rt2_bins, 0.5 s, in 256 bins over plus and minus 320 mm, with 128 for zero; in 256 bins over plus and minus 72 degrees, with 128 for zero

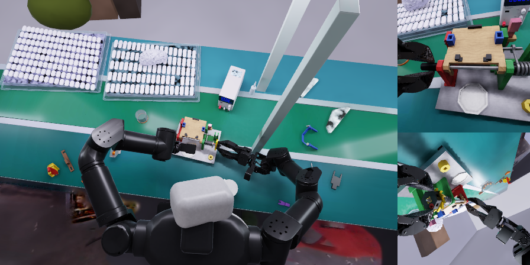R 438 -93 101, 39 91 -14, 50 -8 86, 40. L 482 154 106, 50 -1 -86, -85 14 -50, 18. Camera 49 -5 1389, 34 2 -94, 5 -100 0

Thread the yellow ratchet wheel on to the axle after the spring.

0 128 130 128 128 128 128 255 128 128 128 128 128 128 255
